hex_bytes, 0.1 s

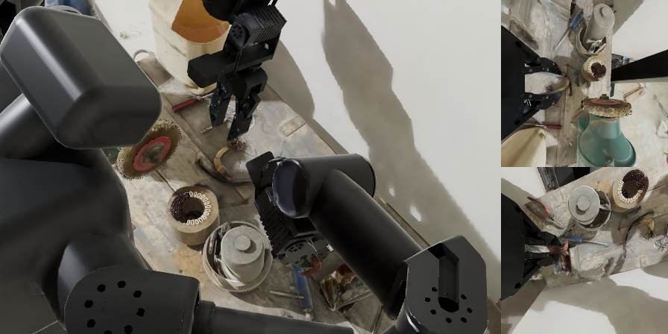R 110 1024 421, 28 95 15, 89 -31 33, 12. L -50 1049 706, -25 94 -23, -65 2 76, 39. Camera 1200, 0 86 51, 100 0 0

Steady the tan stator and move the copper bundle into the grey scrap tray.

7E380880C800800800FFF8008008008008008009C1
